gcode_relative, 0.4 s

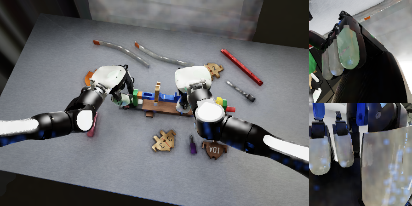R 468 -20 71, 0 50 -87, -100 -1 0, 19, tips 39 96 67, 42 54 75, 24 77 -1, 40 74 -13, 55 71 -26. L 482 136 34, 10 -72 -68, 99 10 3, 0, tips 22 -82 78, 23 -60 82, 15 -74 13, 32 -73 3, 49 -72 -7. Camera 152 16 750, 40 6 -92, 14 -99 0

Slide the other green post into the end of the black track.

T1 G91 G1 X-0.9 Y-6.8 Z15.9 A0.3 B0.1 C0.2 S25.8
T1 M100 (thumb) 0.0 1.1 0.3
T2 G91 G1 X1.0 Y21.5 Z2.8 A0.0 B-0.2 C0.2 S0.0
